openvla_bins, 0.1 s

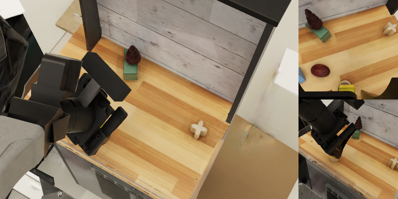R -103 57 845, 43 0 90, 66 68 -31, 56. Camera 841, 0 -41 -91

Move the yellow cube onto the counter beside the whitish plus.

127 128 128 128 128 128 195
